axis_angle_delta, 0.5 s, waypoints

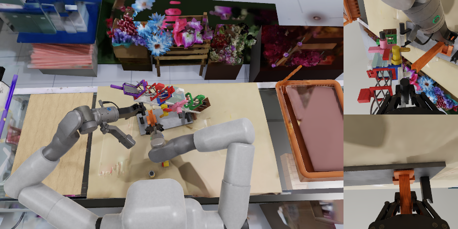R 453 45 58, 68 17 -72, -24 97 0, 19. L 435 73 281, 41 -63 -66, -14 67 -73, 16. Camera 41 -40 1125, 40 -1 -92, -3 -100 -1

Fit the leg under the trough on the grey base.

right position: 0.5 0.1 -0.2; rotation: -0.44 0.14 0.89 0.1; gripper: 0.0
left position: 0.0 0.0 0.0; rotation: -0.25 -0.35 -0.90 0.1; gripper: 0.0
